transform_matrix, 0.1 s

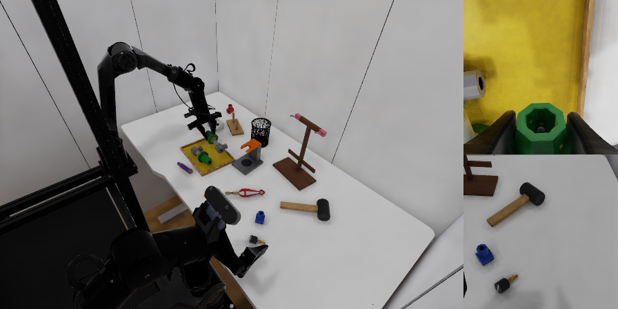R 101 -315 253, 88 -5 -48, -4 -100 2, 100. L 344 191 73, 9 -26 -96, 98 -13 13, 30. Camera -83 -512 696, 46 59 -67, 79 -61 0
right matrix: 0.482 -0.039 0.875 0.101 0.002 -0.999 -0.045 -0.315 0.876 0.024 -0.481 0.253; gripper: 0.100
left matrix: 0.160 0.983 0.087 0.344 0.956 -0.132 -0.263 0.191 -0.248 0.125 -0.961 0.073; gripper: 0.030

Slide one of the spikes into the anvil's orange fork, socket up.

left matrix: 0.332 0.929 0.162 0.347 0.903 -0.264 -0.338 0.154 -0.271 0.258 -0.927 0.100; gripper: 0.000
